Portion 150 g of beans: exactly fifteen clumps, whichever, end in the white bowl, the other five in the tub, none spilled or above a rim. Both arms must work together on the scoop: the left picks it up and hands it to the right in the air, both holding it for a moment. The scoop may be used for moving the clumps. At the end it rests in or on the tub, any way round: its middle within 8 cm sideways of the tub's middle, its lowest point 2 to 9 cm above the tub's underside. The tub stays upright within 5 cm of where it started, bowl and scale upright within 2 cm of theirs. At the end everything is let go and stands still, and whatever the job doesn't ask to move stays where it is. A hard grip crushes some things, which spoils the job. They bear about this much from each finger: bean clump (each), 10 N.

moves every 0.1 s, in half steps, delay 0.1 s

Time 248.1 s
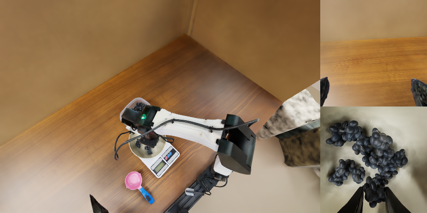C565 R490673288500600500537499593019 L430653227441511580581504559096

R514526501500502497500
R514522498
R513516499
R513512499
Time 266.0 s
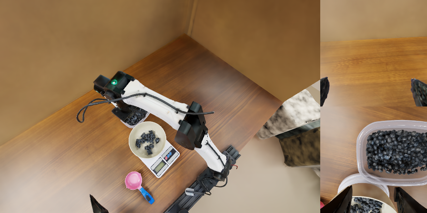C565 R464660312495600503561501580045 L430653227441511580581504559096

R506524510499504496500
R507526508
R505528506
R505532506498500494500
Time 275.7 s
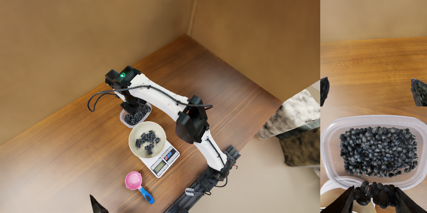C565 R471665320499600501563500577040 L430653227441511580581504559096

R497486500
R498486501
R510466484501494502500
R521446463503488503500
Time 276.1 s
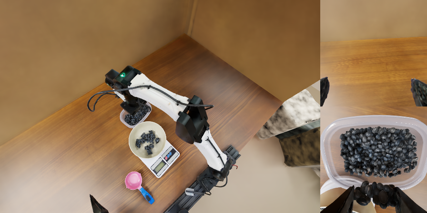C565 R471665320499600501563500578040 L430653227441511580581504559096

R530436447503482503500
R534436433503478503500
R535460422500476500500
R537482417499478498500
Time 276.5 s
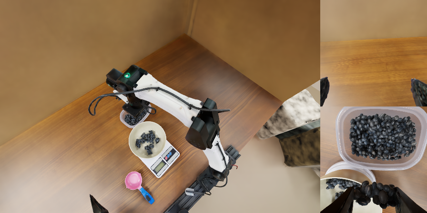C565 R476656313497600503557500582040 L430653227441511580581504559096

R538494416499478498500
R535494419500478500500
R535492419500478500500
R534492417501478502500
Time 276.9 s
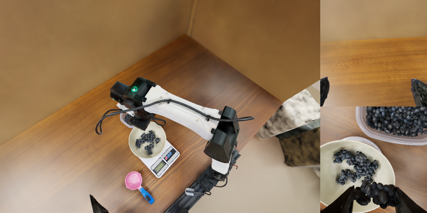C565 R483654299498600502548499588040 L430653227441511580581504559096

R535496419500480500500
R535496419500480500500
R528510435500484500500
R525524449499488498500
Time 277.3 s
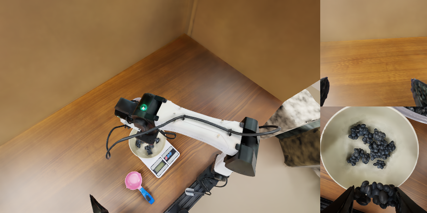C565 R490653285497600502537499593040 L430653227441511580581504559096

R517552474499496496500
R511570491498500494500
R508576501496502493500
R511570504498504491500
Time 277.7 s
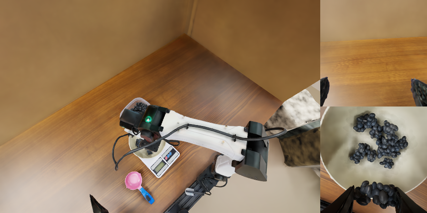C565 R492661282497600502535499594040 L430653227441511580581504559096

R510564505496504490500
R508548503496504490500
R507546505496504490500
R507544505496504493500
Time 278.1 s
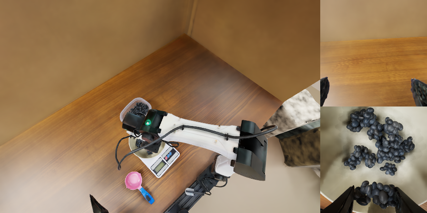C565 R492667283498600502536499593040 L430653227441511580581504559096

R510546505496504490500
R508544503496504490500
R507542502496504493500
R508540503496504493500
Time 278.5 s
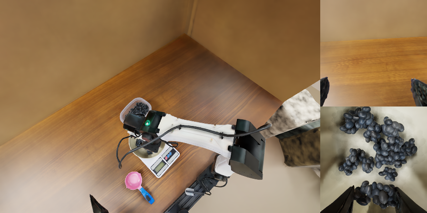C565 R492671284498600502536499593040 L430653227441511580581504559096

R510538502496504490500
R507538502496504490500
R507534502496502493500
R508528501496502493500
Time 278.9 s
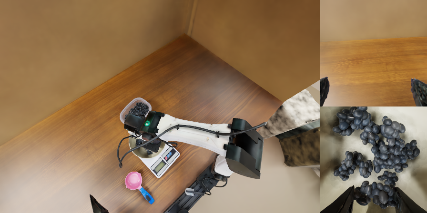C565 R492674284499600501537499593040 L430653227441511580581504559096

R507522499496502493500
R506520498496502493500
R506520498496502493500
R506520498496502493500
R506520498496502493500
R506520498496502493500
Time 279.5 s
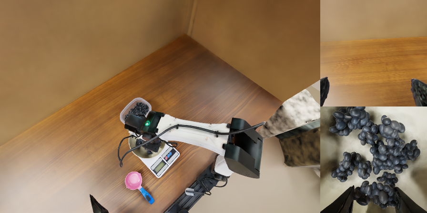C565 R493675284500600501537499593040 L430653227441511580581504559096

R504516499498502494500
R504508499
R503504500
R503504500
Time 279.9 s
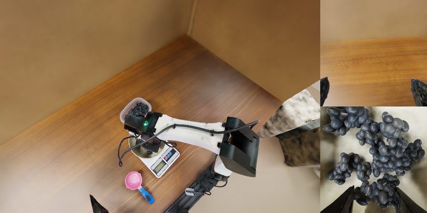C565 R493677284502600500538499593040 L430653227441511580581504559096

R503504500
R503504500
R503504500
R503504500
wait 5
R500500500500500500506 L514506507495492486500
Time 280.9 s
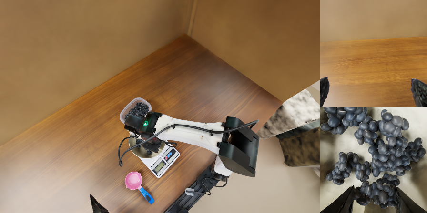C565 R493677284502600500538499592040 L430653227441511580581504559096

R500500500500500500506 L527512513492484473500
R500470500 L524504509491476468500
R500440500 L502484493498462473500
R491410502 L491480487499458474500
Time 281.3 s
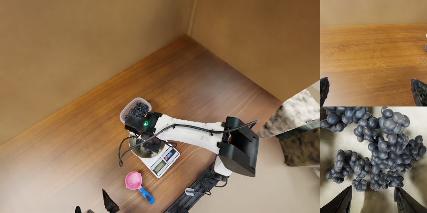C565 R496675283507600498538499592045 L439658231446528579582498557096

R478420508505500512500 L485478486504464483500
R478416508505500514500 L489478491504466480500
R488404505505498514500 L502482499501468477500
R484392506506498516500 L510482505502470475500
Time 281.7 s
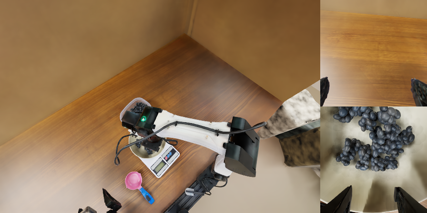C565 R495666284507600498538499592045 L441660231441540570574493566096

R484398506509494529510 L512482508503466470500
R487410506512492538510 L518482511504462465500
R493424504514488546505 L524484519504460459500
R494438502515484551500 L528484523507458457500
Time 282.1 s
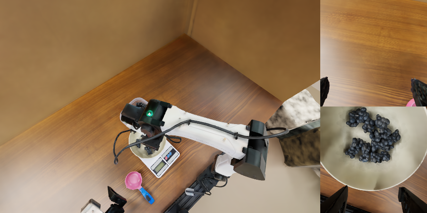C565 R493653286492600504538499593055 L445662232441557557564490576096

R505454496512480548500 L532486525510458457500
R506462492511478546500 L537488527510460457500
R505462490511478546500 L539492530509462455500
R505460488511476546500 L543496531506464452500
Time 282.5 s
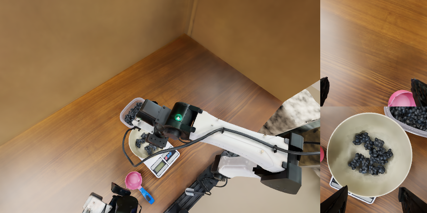C565 R493648287465593511532501595055 L451663234444571543546484587096

R505460488512476548500 L549498532505466451500
R504462486512476548500 L553502530502468451500
R502462485513476545500 L555502529499468450500
R501464483513476545500 L555504529498468452500
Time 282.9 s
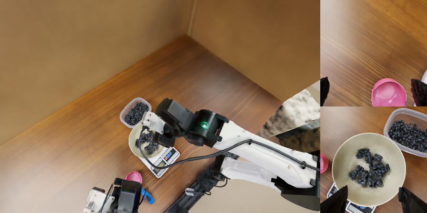C565 R493644288442580515525500597055 L458665237456585531528480594096

R501472483508480530500 L555506529496470450500
R501480480503482516500 L553508528495470451500
R498484483502486509500 L549516523494478460500
R497488487501490507500 L545524521494484468500
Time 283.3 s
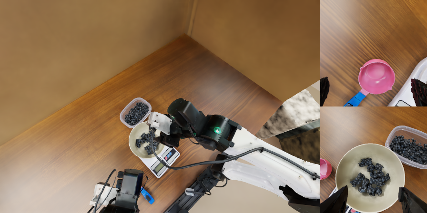C565 R494642287433573513520500598055 L466668241473594521511481598096

R498488489502492506500 L533520516494490478500
R498486491502494506500 L524516519498496486500
R498486491502494506500 L520512520502500493500
R498486491502494506500 L517512517
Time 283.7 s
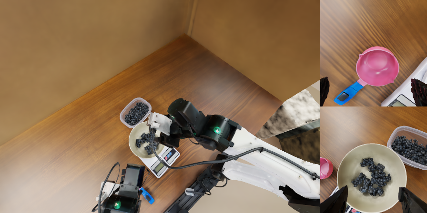C565 R494642287433573513519501598055 L470672242481597517506484599096

R498486491502494506500 L512514511499502498500
R498486491502494506500 L511514506
R498486491502494506500 L508518503497504500500
R499486493502494506500 L510518502
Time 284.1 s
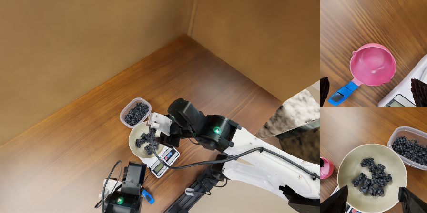C565 R494641287432572512518501598055 L471674244482597517507484598096

R500490494503496503500 L509520498496504501500
R500494497 L506518495493504501500
L503514495496502501500
L503510495
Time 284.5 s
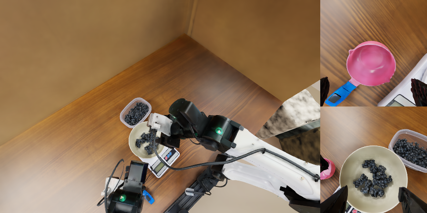C565 R494641286431571512517500599055 L472676244482597517508485598096

L502508496
L502506496
L502506496
L502506496
L502506496
L502506496
L502506496
L500506497
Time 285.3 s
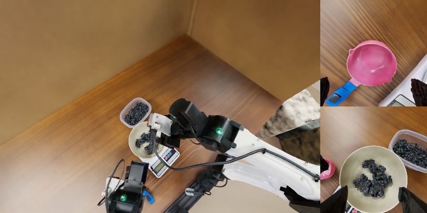C565 R494640286431571512517500599055 L472676244482597516509485598096

L500504497
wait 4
L495520504499502498500
L492538507
L490552504497504497500
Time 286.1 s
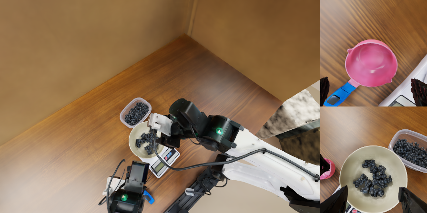C565 R494640286431571512517500599055 L473678245482597517509484598096

L486554502496504495500
L486548502498504494500
L489544502498504494500
L492528499497504497460
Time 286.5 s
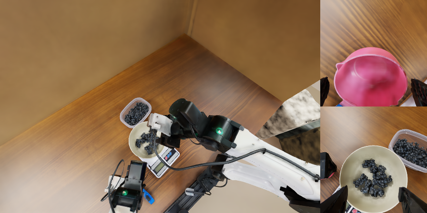C565 R494640286431571512517500599055 L471688246485597518510483598096

L495514497497504497460
L494504500499504498460
L496504498499502498460
L495504497499502498460
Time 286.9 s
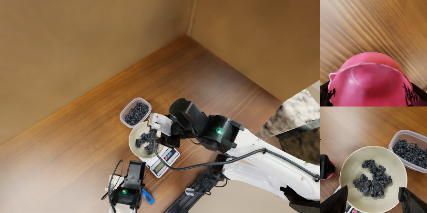C565 R494640286431571512517500599055 L471689246485597518511483598072

L495502497499500498460
L495504497
L495504497
L495504497
L495504497
L496504495
L496504495
L495474494
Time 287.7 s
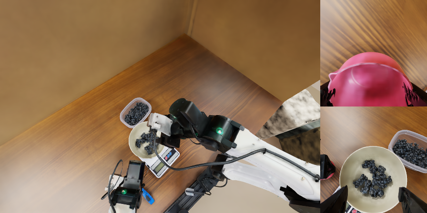C565 R494640286431571512517500599055 L471689246486597518511483598072

L493442492
L494430502
L497406530511500498490
L497396530514500498490
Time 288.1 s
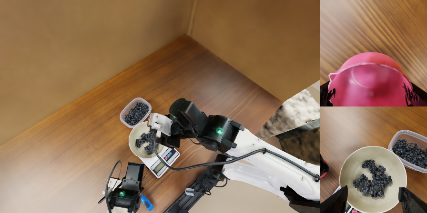C565 R494640286431571512517500599055 L470683242485598512511489599072

L496404525513500499490
R492496485 L489404533513496497490
R485492471 L482406537509490495490
R475484450 L467420553505478490490
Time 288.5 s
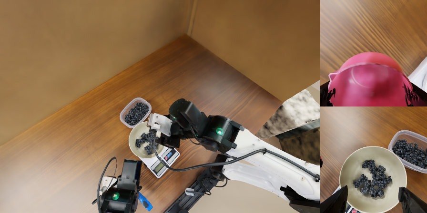C565 R493640284431571512515499599055 L469670244486598512508489599072

R470480441 L459442565501470486490
R467480438497508503500 L452464569497462484490
R470482441497510500500 L453472568497460481490
R466500455497512500500 L453468571497456481490
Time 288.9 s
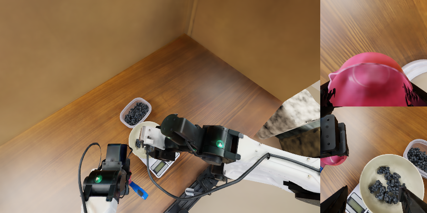C565 R488636273429570509511499599055 L462665252489599507493493599072

R461516468497514500500 L451468572497454481490
R473526487497514497500 L470474553501468486490
R482532497496512495500 L471476549502470487490
R486534502497510497500 L473474542499470487490
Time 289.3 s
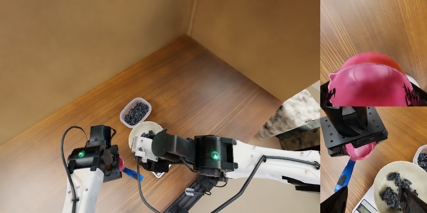C565 R482635267429569511514499599055 L454663262497600499472500596072

R486538499498506494500 L467476550501468489490
R495542497498504491500 L477482534502476490490
R499542498498504491500 L481482530503480492490
R500536497498502494500 L484480527502482493490
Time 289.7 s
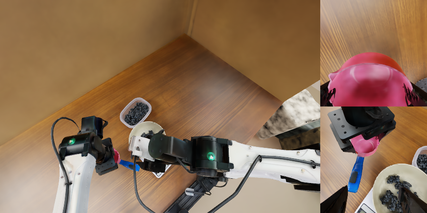C565 R480636267428569512516499599055 L450662267502600497461503592072

R502536496496502493500 L481480530502482493490
R502534496496502493500 L483484526502484493490
R502534496496502493500 L484484522503484495490
R502534496496502493500 L484484522502484496490
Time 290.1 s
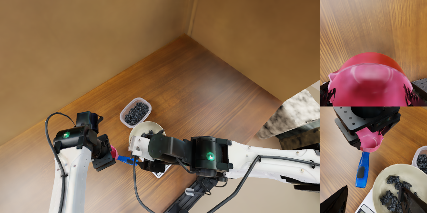C565 R480636267428568512516499599055 L447661270504600496455506589072

R502534496496502493500 L486482520502486496490
R502534496498502491500 L484484522502486496490
R502534496498502491500 L488486516502488496490
R502534496499500493500 L491488511503492497490
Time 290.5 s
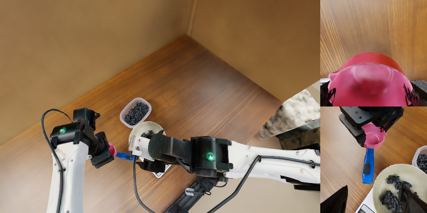C565 R480636267428569512516499599055 L446660272506600495451507587072

R502532496498502494500 L494488508503494497490
R502534496496500493500 L495488507504494499490
R502534496496500493500 L495488507504494499490
R502532496498500494500 L495488507504494499490
R502532496498502494500 L494488505
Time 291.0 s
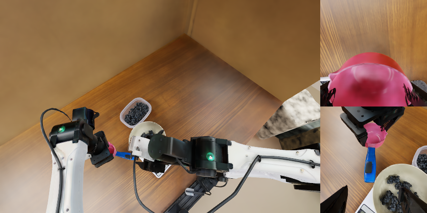C565 R480636267428569512516499599055 L446660272507600495450508586072

R502532496496502493500 L494488505
R502534496496500493500 L495488507
R502532496498500494500 L495488507
R502532496498500491500 L495488507
R502532496498500491500 L495488507
R502532496498500494500 L495488507
R502532496498500494500 L495488507
R503532497498500494500 L495488507
R503532497496500493500 L495488507
R502532496496500493500 L495488507
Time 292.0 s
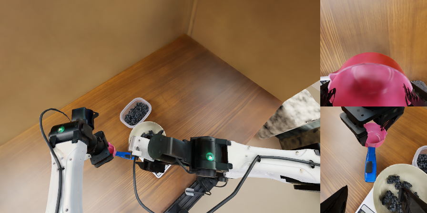C565 R480636267428569512516499599055 L446660273507600495449507586072

R502532496498500494500 L497490505
R503532497499502493500 L498494501
R503532497499500493500
R502532496498500494500
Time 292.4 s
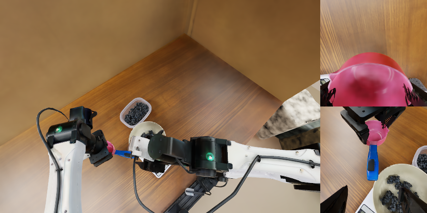C565 R480636267428569512516499599055 L445659273507600497448506585072

R502532496498500494500
R503532495496500493500
R505532496496500493500
R503532497496500493500
R503532497498500494500
R485554498499502496500
R467576499500502497500
R460596500500502494500
R466600501499502490500
R480580499498502491500
